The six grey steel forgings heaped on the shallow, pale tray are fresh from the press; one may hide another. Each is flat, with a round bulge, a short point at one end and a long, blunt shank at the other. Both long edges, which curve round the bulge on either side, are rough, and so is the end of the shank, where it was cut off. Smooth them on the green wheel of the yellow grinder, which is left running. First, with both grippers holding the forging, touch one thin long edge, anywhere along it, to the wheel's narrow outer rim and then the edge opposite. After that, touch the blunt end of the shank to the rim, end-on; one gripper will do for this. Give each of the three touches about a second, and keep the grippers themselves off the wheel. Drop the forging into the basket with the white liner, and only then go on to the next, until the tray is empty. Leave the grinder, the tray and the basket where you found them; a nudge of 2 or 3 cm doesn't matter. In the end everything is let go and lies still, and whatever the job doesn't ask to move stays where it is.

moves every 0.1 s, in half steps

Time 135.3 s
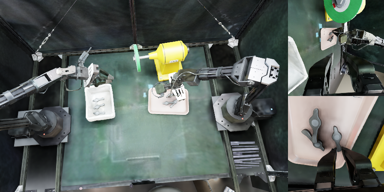C571 R541760343500600499472501596012 L463709341585551514550414511022

hold
hold
hold
hold
hold
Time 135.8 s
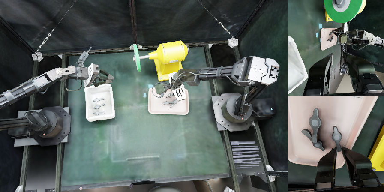C571 R541760343500600499472501596012 L463709341585551514550414511022

hold
hold
R503486494 L516506518503500492500
R503470492 L533512533503500486500
R490446495498504500490 L543518540500498482500
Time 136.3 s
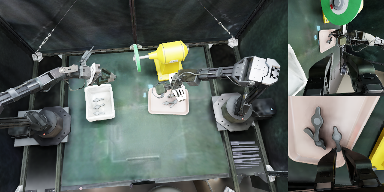C571 R542759341502600498472503596012 L466711344587547514546412508022

R476426502498506502490 L545516540498496480500
R453416514498508504490 L539504530500498480500
R440414521497508506490 L534496521500498480500
R440424521497508506490 L529488517500498482500
R438430522498508504490 L527488513499498484500
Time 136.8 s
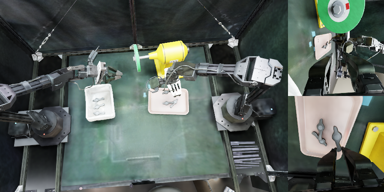C571 R533745343503600495476506597012 L472715350591537516536407509022

R435434526498510502490 L525486508502500482500
R437436526498510502490 L524484506502502482500
R437434530498510504490 L522486502502502482500
R435432530498508504490 L518488500501502484500
R437432530498508504490 L516488497501502484500
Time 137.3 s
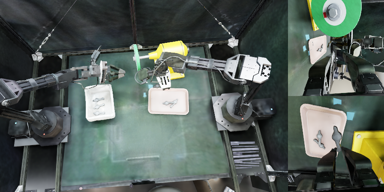C571 R521734347504600492482509598012 L476715352595528517527404508022

R437432528498508504490 L516488495501502484500
R435430530498510504490 L516492495501502484500
R439432531498510504490 L515494493501502484500
R445436529498510504490 L517494490501502484500
R451440528500508504490 L515494491501502486500
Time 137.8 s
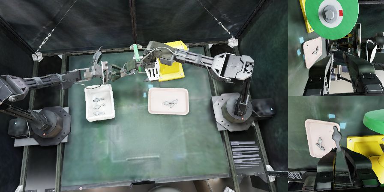C571 R509724351505599489487512599012 L478715353597518518517402506023

R457444526500506504490 L513492489501502488500
R464448523500506504490 L511492489501504488500
R478460518500506504490 L509492489501504492500
R482464516499506506490 L509492489501504490500
R482464516499506506490 L511492491501502490500
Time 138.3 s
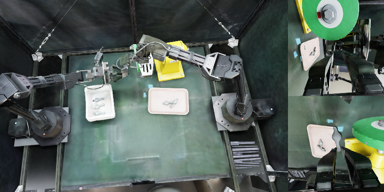C571 R503720353506599487490513599012 L480715353597513518512401506023

R482462516499506506490 L511490489501502490500
R483462514501506506490 L511490487501504490500
R484464517502506504490 L511490487503504490500
R489468513502504504490 L507490489503504492500
R495472510501502506490 L511490491503502488500
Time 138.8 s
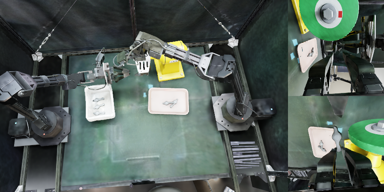C571 R500718354506599486493514599012 L481715353598509518508400506022

R497474510501502506490 L517490492504502482500
R497474510501502508490 L515490491501504484500
R499474510501502506490 L509488489501504490500
R499474510503502506490 L507484493503502494500
R499476508503502506490 L505484492
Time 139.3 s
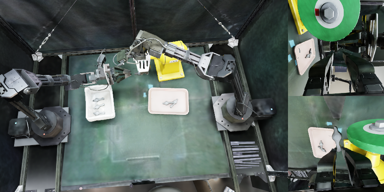C571 R500717355505599486494514599012 L482716353598503518502400505022

R500480504 L505484490
R500482502 L505484490
R500484500 L505488492
R500490500 L503488494
R500494500 L502488498
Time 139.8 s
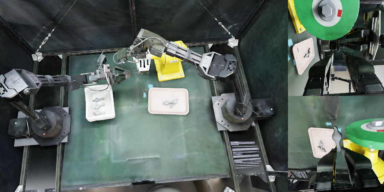C571 R500715355503599487494513599012 L483715352598502517501400505023

L500492498
L500494500
L500496500
hold
hold
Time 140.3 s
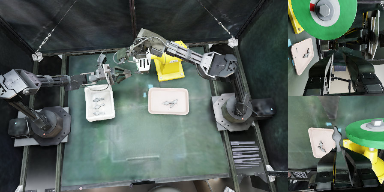C571 R500714356503599487494513599012 L483714352598501517500400504023

hold
hold
hold
hold
hold
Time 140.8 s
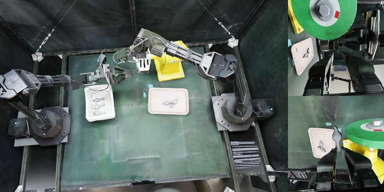C571 R500714356503599487494513599012 L483714352598501517500400504023

hold
hold
hold
hold
hold
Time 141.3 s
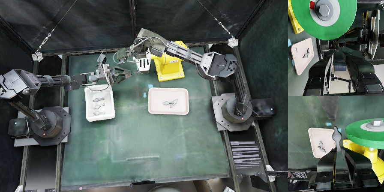C571 R500714356503599487494513599012 L483714352598501517500400504023

hold
hold
hold
hold
hold
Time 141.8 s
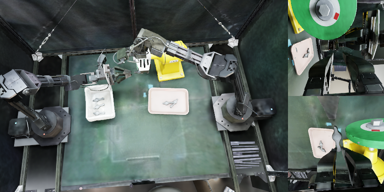C571 R500714356503599487494513599012 L483714352598501517500400504023

hold
hold
hold
hold
hold
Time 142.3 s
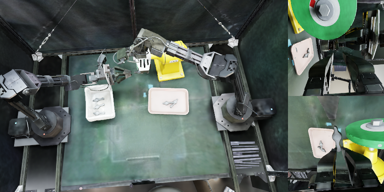C571 R500714356503599487494513599012 L483714352598501517500400504023

hold
hold
hold
hold
hold
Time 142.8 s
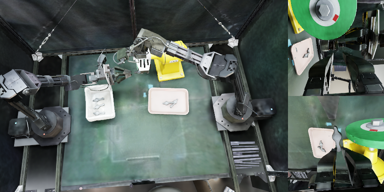C571 R500714356503599487494513599012 L483714352598501517500400504023

hold
L514500505498502502500
L528500507496502504500
L535502507496502504500
L536508505
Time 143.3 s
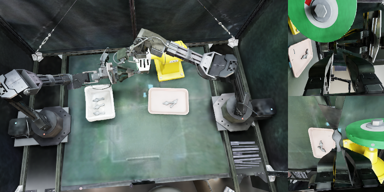C571 R500714356503599487494513599012 L487713353599502516501400505023

L526508504
L514508505
L506508503
L502508502
L502508502
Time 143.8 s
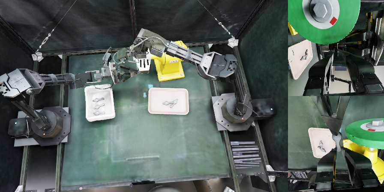C571 R500714356503599487494513599012 L489714353599503516502400505023

L502506502498500502477
L502502502498500502477
L500502500500500500489
L500500500500500500493
L500500500500500500493
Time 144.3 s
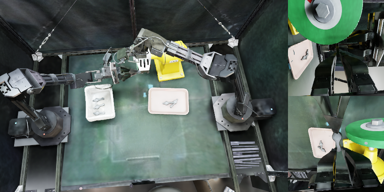C571 R500714356503599487494513599012 L490714353599503516502400506008

L500500500500500500493
R497504506500498502490 L500502504500500504493
R497506510499498506490 L499504510501500506493
R497506510 L499502508
R497504512499500506490 L497500512501498506493
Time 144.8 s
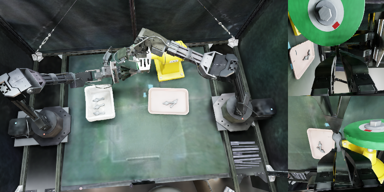C571 R500715357502599487493513599012 L490715355598506516505400507008

R497504512499500506490 L499500510501500506493
R497500510499498506490 L499498510
R497500512 L499496510
R497500512 L497498512
R497500510 L497498510
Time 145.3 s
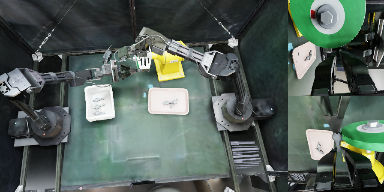C571 R500716358500599487493513599012 L489716356598508516507401507008

R497500512 L499498510
R497500512 L499498508
R497500510 L499498508
R495498512 L497498508
R495498512 L497498508
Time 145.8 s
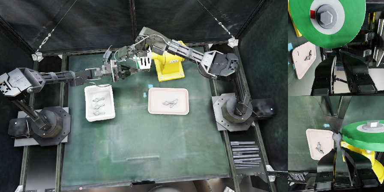C571 R500716358500599486492514599012 L489716356598508516507400507008

R497500512 L497498508
R497502510 L497500508
R497502510 L497500508
R497502510 L497500508
R497502510 L497500508
R497502510 L499500506
R498490496514502505490 L501488494512498503493
R499478484524502506490 L504478480524498504493
R498452496535502507490 L501450492536498505493
